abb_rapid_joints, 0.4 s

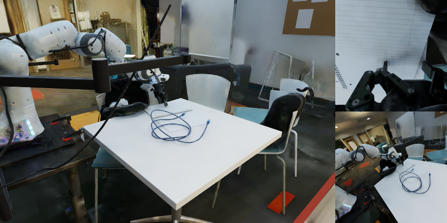R joints 5 71 -2 -60 -11 143 21, 817 32 11, 23 -12 -97, 18 98 -8, 79. Camera -108 -1094 534, 60 71 -37, 76 -65 -1
MoveAbsJ [4.6,70.9,-2.0,-59.6,-11.0,143.5,20.5], vmax, fine, tool0;
g_MoveTo 78.9;

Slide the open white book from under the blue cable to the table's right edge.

MoveAbsJ [4.3,71.1,-1.9,-59.9,-11.0,144.0,20.2], vmax, fine, tool0;
